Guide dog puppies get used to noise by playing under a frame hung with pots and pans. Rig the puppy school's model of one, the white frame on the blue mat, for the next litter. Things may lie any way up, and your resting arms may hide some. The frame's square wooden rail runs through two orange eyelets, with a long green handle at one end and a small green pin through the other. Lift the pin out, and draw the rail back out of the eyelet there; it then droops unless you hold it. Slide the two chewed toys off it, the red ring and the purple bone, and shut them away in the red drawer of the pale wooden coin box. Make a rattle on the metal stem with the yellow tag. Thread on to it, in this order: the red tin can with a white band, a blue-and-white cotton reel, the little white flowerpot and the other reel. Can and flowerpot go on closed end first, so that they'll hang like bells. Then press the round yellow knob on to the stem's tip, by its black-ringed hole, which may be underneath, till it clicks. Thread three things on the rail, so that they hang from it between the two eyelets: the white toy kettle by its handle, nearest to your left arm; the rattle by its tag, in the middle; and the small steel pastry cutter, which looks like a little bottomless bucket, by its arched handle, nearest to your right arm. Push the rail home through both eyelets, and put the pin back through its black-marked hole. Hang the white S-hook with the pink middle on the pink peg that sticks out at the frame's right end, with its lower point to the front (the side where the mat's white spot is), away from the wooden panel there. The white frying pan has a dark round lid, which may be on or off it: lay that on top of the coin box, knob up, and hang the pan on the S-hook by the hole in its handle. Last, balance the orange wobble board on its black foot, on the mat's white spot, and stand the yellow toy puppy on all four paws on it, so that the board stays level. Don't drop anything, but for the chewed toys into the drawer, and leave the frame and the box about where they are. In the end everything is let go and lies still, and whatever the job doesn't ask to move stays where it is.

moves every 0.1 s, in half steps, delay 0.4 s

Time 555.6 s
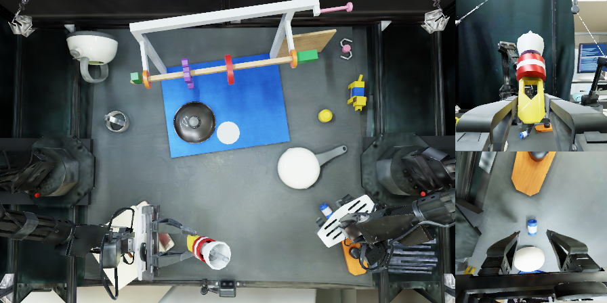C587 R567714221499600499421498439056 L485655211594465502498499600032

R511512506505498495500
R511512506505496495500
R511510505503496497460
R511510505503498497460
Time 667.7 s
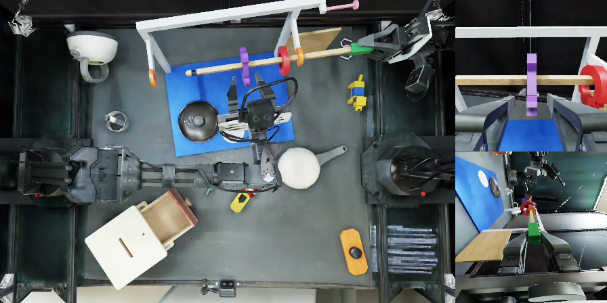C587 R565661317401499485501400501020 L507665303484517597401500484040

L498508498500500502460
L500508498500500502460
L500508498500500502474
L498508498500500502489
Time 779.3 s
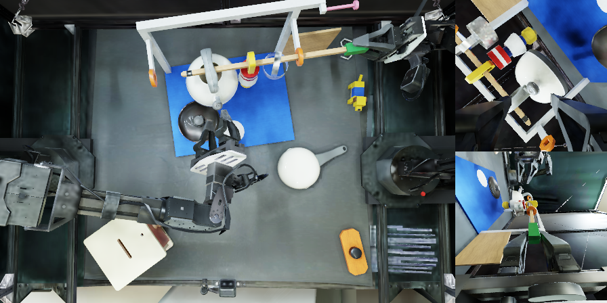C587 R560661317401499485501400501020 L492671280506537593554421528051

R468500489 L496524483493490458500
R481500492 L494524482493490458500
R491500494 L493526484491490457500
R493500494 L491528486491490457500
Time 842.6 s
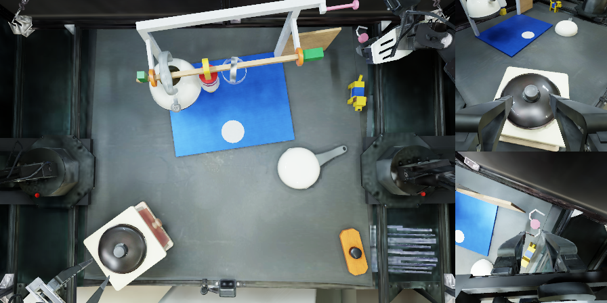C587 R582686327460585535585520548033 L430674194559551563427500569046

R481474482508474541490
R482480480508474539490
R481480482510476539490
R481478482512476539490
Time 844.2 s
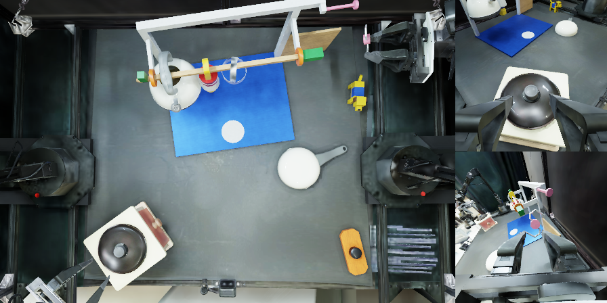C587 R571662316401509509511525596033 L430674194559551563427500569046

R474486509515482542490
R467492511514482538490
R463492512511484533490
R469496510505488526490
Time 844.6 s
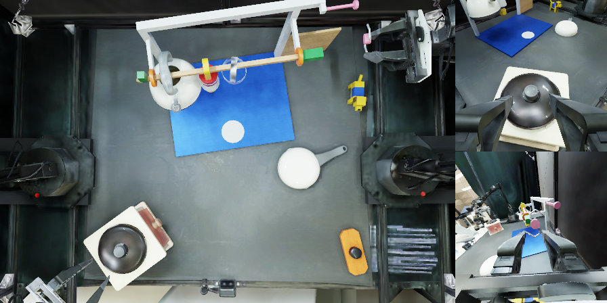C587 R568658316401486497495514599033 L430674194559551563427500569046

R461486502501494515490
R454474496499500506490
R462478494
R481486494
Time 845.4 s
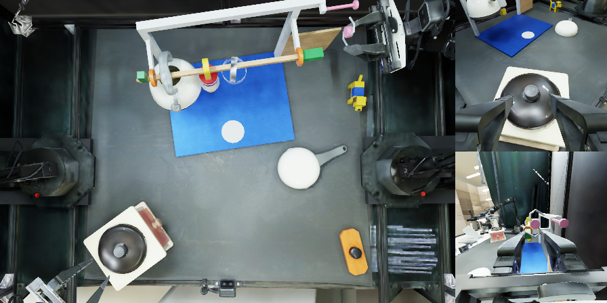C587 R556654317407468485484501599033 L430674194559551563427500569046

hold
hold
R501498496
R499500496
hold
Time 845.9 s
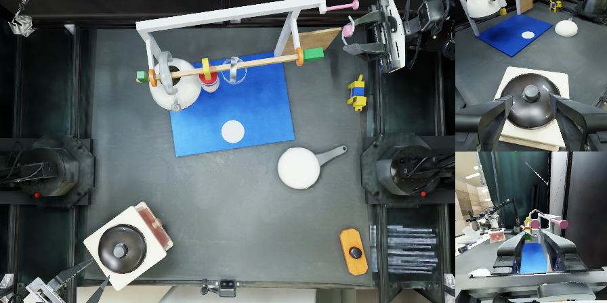C587 R556653318407467485484501599033 L430674194559551563427500569046

hold
hold
R499504504
R498508508
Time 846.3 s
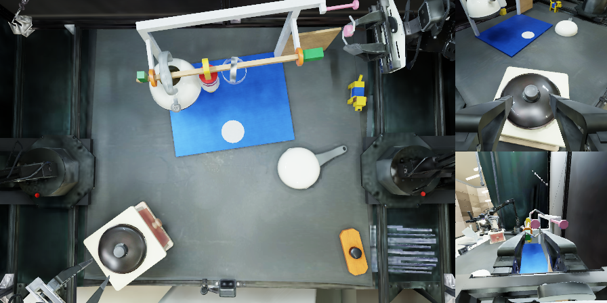C587 R556653317407466486484502599033 L430674194559551563427500569046

R497510512502498498490
R497512514
R499510516
R496512518
R496512518502500498490
R496510518
R496506520
R498508520
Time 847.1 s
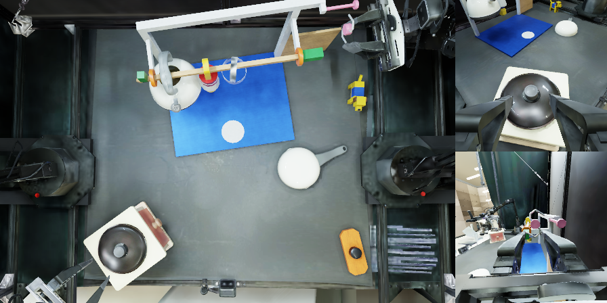C587 R556654319407467485483501599033 L430674194559551563427500569046

R496508520
R495506521
R496506520
R498508520
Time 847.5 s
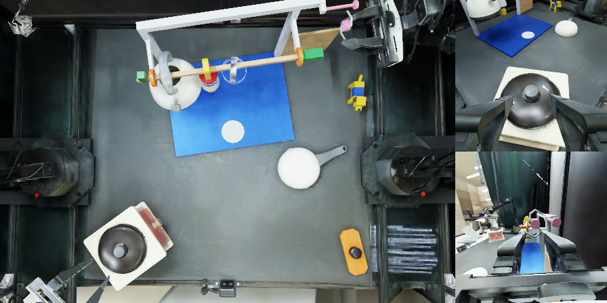C587 R556655321407467484483500599033 L430674194559551563427500569046

R497510522
R496510518
R496510518
R496510520
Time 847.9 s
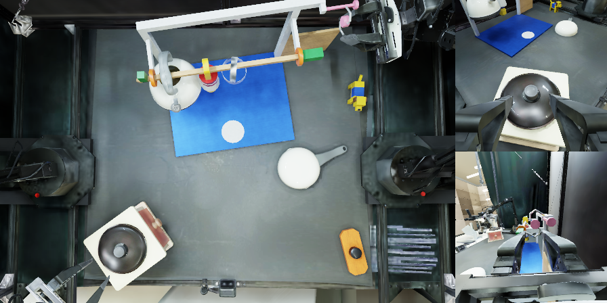C587 R555655324407467484483500599033 L430674194559551563427500569046

R496510518
R496512518
R496512520
R496512518
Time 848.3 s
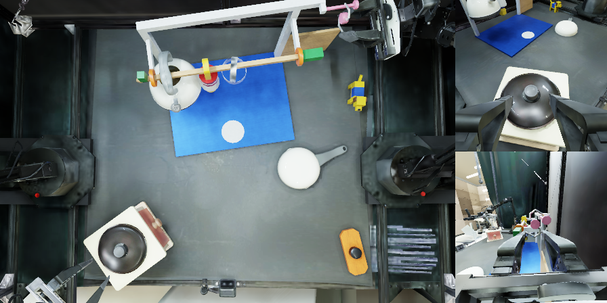C587 R555656326407467484483500599033 L430674194559551563427500569046

R497514516
R497516516
R497514514
R498510510
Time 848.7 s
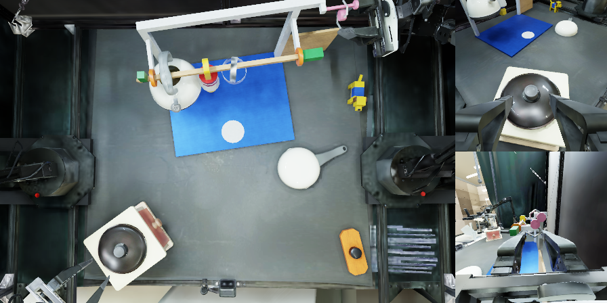C587 R555657328407467484483500599033 L430674194559551563427500569046

R498506508
R499506506
R499506506
R499506506
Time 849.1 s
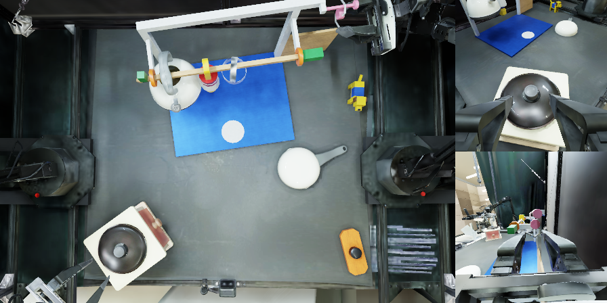C587 R554659329407467484483501599033 L430674194559551563427500569046

R499506506
R499506506
R499506506
R499504504
R499504504
R502504502
R500504502
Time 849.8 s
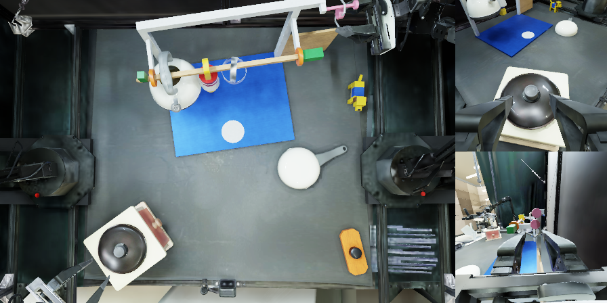C587 R554659330407467484483501599033 L430674194559551563427500569046

R500504502
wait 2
R502504502
R500504502500502498522
R500504502500502498522
R502500500500500500514
hold
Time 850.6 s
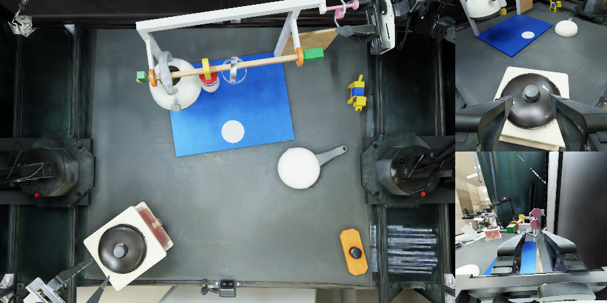C587 R554659330407467484483500598033 L430674194559551563427500569046

R502496498
R502496498
R502494498
R500496498
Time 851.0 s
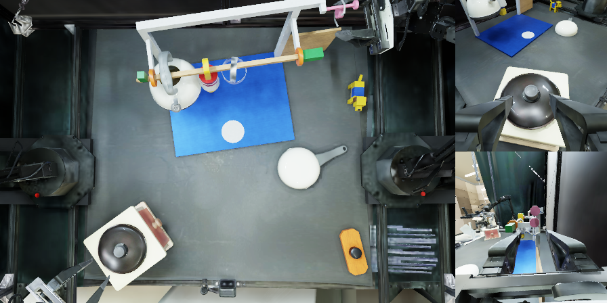C587 R554660330406468485484501599053 L430674194559551563427500569046

R502494498
R522500503
R536504504
R543504507
R537502508
R530502504
R524502501
R526502504
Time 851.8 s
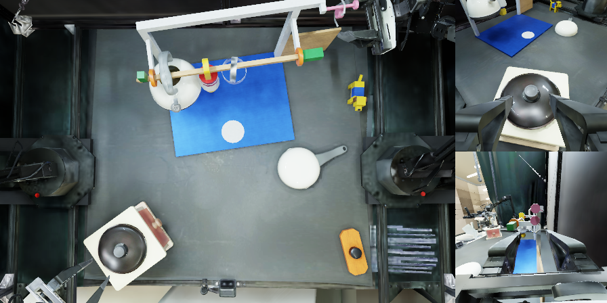C587 R558661331407468484482501598053 L430674194559551563427500569046

R526500504
R525500506
R522500503
R522500503
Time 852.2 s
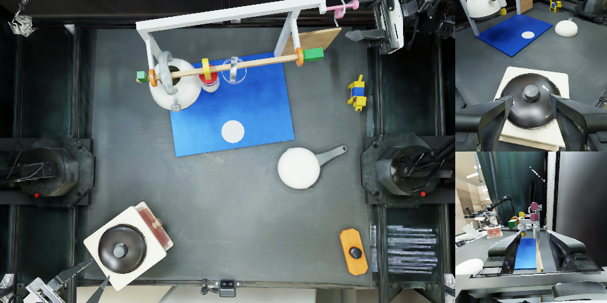C587 R561663331407468484482501598053 L430674194559551563427500569046

R518500502
R512496501
R508494500
R506496499
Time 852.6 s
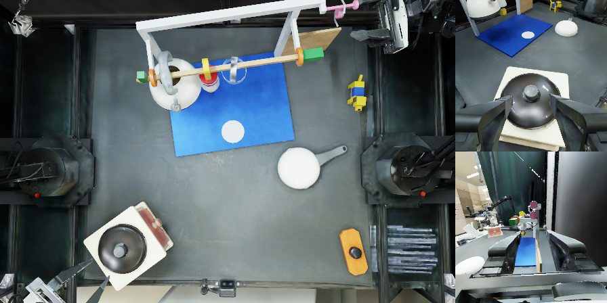C587 R564663332407468484482501598053 L430674194559551563427500569046

R506496499
R506496499
R506494499
R506496501
R506496501
R506496501
R506496501
R506496501
R506496499
R506496499
R506498501
R504496501
R504496501
R504496501
R504496501
R504496501
R506496501
R506496499
R504498501
hold
R502498500
R495494495490508490500
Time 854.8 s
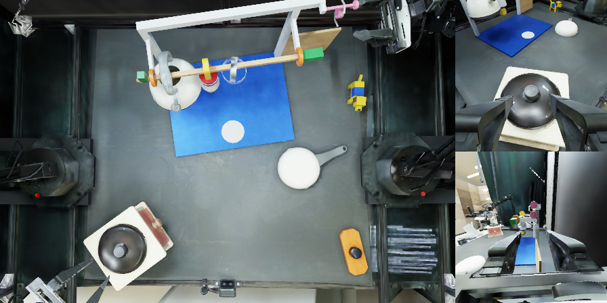C587 R565663332407468484483501598053 L430674194559551563427500569046

R492492492478516479500
R488488487471518473500
R490490488469520473500
R493494486469520473500
R493496486470518471500
R493496486470518471500
R493498484470516471500
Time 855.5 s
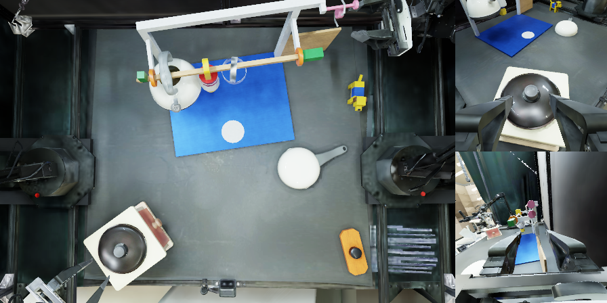C587 R563663331402480496493519598053 L430674194559551563427500569046

R494500482469516473500
R492500480469516473500
R493502478469516473500
R493504476469516473500
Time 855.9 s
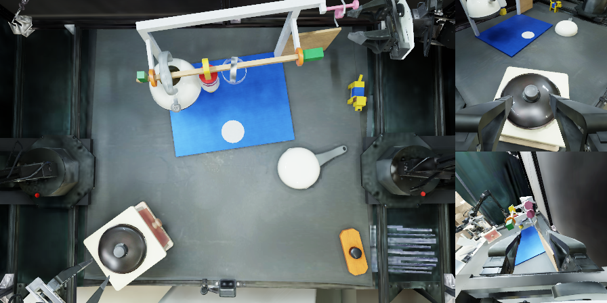C587 R562663329400499509508538592053 L430674194559551563427500569046

R493504474469518475500
R495504474469518475500
R498506473471520475500
R500506473471520475500
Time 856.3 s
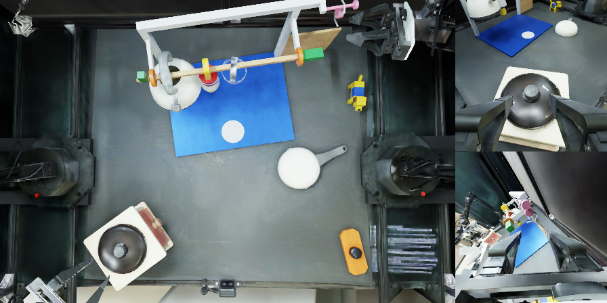C587 R562663326403518518525554580053 L430674194559551563427500569046

R500508471471522475500
R500510471470522477500
R502510470472524478500
R504512470472526478500
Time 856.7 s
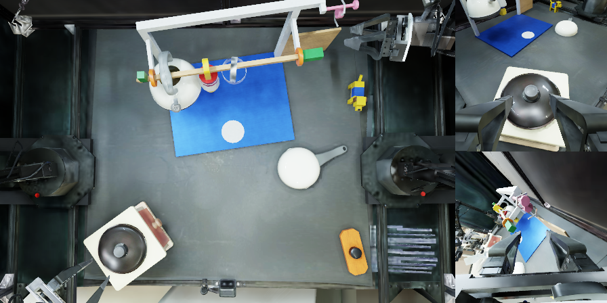C587 R562664322410536524543564563053 L430674194559551563427500569046

R504514470474526478500
R505516468476526478500
R505520468476528480500
R505522468476530480500
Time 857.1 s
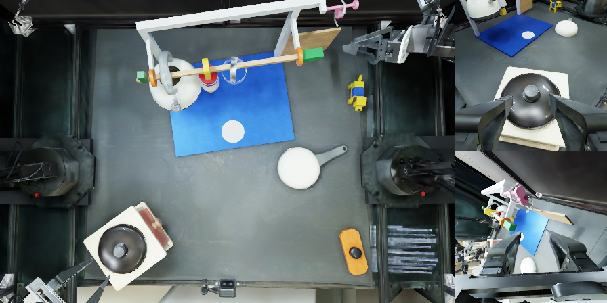C587 R563665317420553529560568541053 L430674194559551563427500569046

R505526468478530481500
R505528468478528481500
R505532466477528483500
R505536466477530483500
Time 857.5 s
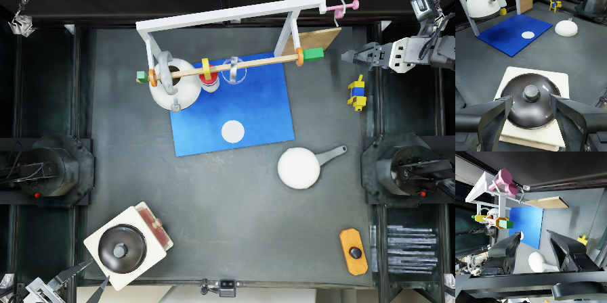C587 R564668311433567532573566516053 L430674194559551563427500569046

R504542464480530481500
R502546464480528479500
R502554462480528477500
R503560460481528475500
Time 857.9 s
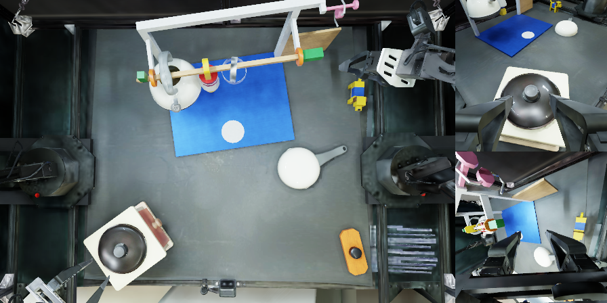C587 R565672305446578532580559489053 L430674194559551563427500569046

R501562457481528473500
R502562455483528474500
R500562451486528472500
R500564451488528471500
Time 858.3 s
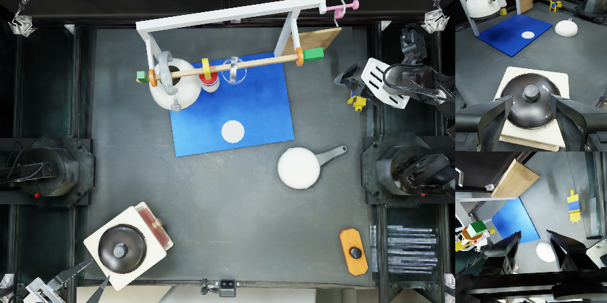C587 R566680297462588529580547463053 L430674194559551563427500569046

R499560447490528469500
R500558443492530470500
R497552438494530470500
R494548435496530472500
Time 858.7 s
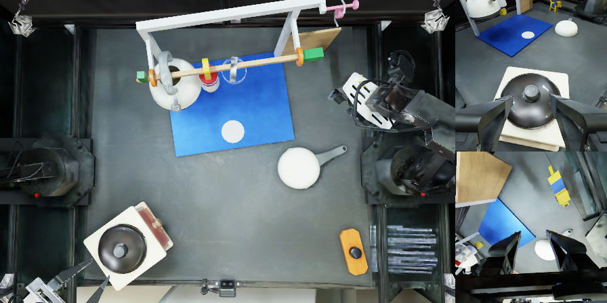C587 R565690288481595524575530441053 L430674194559551563427500569046

R492540433498528473500
R493532439499524477500
R495526448500520480500
R495520456499516485500
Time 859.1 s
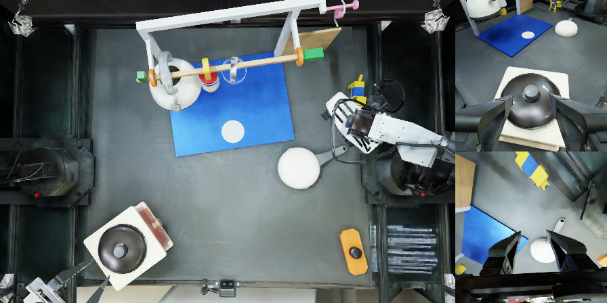C587 R566700277503598520563514423053 L430674194559551563427500569046

R496516462499512487500
R497514469500510490500
R497510475500508492500
R498508479502504492500
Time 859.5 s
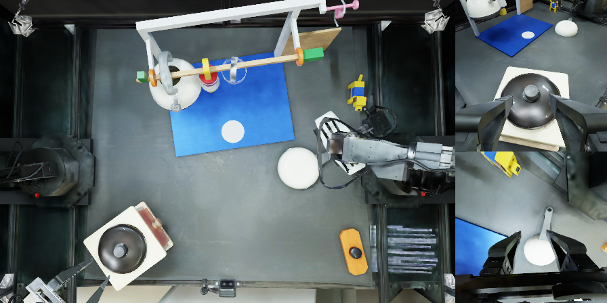C587 R565704267517597517552506415053 L430674194559551563427500569046

R500508484501504494500
R498508483501504494500
R500508484499506494500
R500506484499504494500
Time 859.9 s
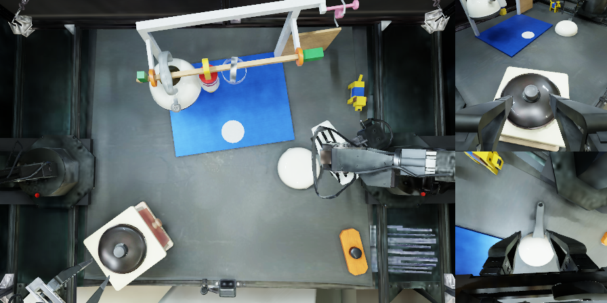C587 R565706262523596515546503411053 L430674194559551563427500569046

R498504489
R499502494
hold
hold
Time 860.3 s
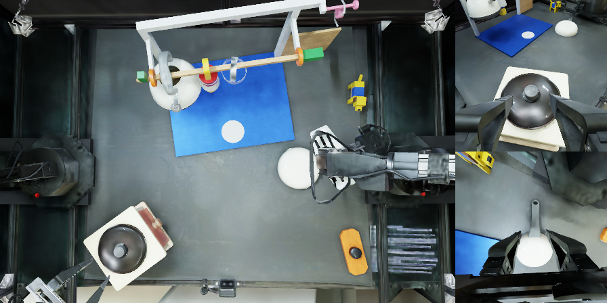C587 R565707259526596514543501410053 L430674194559551563427500569046

hold
R506520501502500498500
R510534502502502498500
R516536503
R518534504501502496500
R514530503
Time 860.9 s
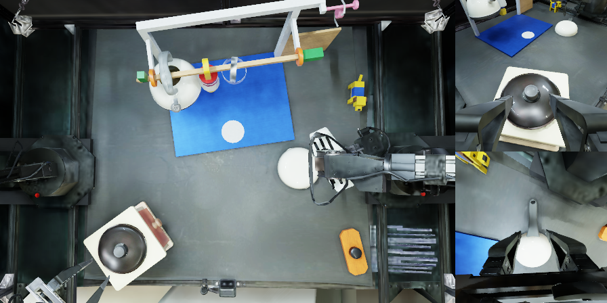C587 R564708258527595514542501409053 L430674194559551563427500569046

R514528503500504498500
R511524505
R513520505
R513520505
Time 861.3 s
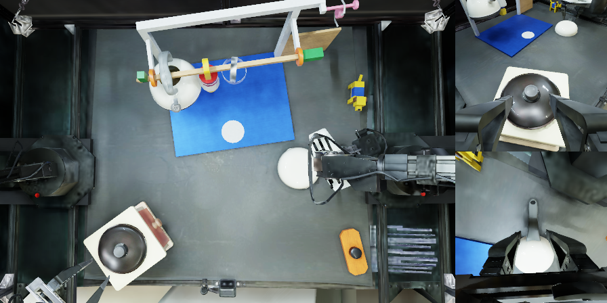C587 R566713258527595514541501409053 L430674194559551563427500569046

R515520505
R513518507
R511514505
R511508506
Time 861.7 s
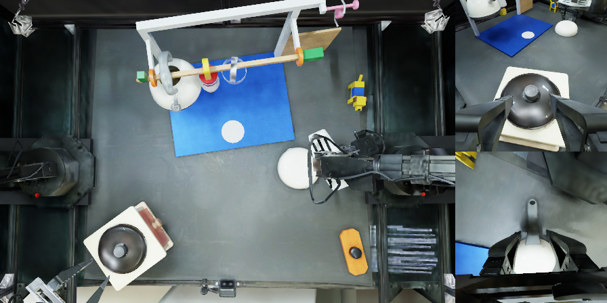C587 R566716258527595514541502409053 L430674194559551563427500569046

R511504505
R511504505
R511504505
R509504504
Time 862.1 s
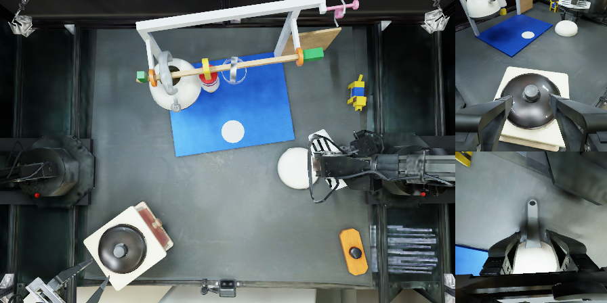C587 R566718258527595514540502409053 L430674194559551563427500569046

R511504505
R509504504
R511504505
R511504505
R509504504
R509504504
R509504504
R509504504
R509504504
R509504504
R509504504
R509504504
R511504505
R507504504
R507504504
R507504504
R506502501
R505502503
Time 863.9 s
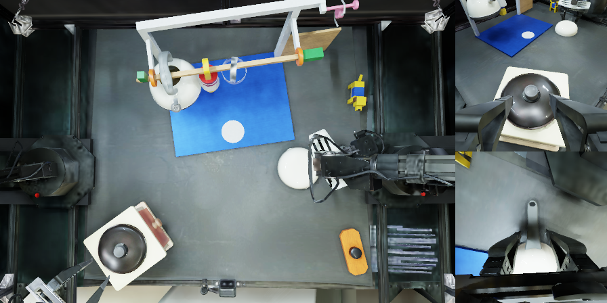C587 R567718259527595514540502408053 L430674194559551563427500569046

R507502504
R508502502500502498461
R505502503500502498461
R505502503500502498475
R505502503500500498485
R505502503500500498485
R505502503500502498485
R501468504500500500490
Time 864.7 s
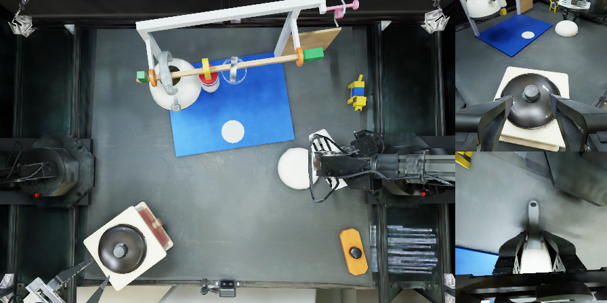C587 R567718259527595514540502408030 L430674194559551563427500569046

R497436503500500502490
R496428520508492502490
R501438535517482498490
R505456552524474491490
R505466561529470490490
R502468564529468488490
